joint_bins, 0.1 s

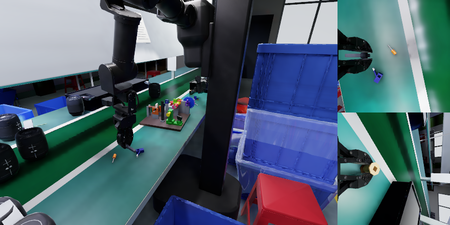R joints 16 -41 31 -45 -88 -43 -4, 212 -685 22, 64 -61 -46, -69 -72 -1, 21. L joints -15 102 -80 -109 82 15 4, 122 524 101, 9 -2 -100, -21 -98 0, 16. Camera -341 1039 533, 40 -83 -38, -90 -43 0

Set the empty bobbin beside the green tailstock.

139 122 129 112 135 119 116 0 128 128 128 128 128 128 128 0
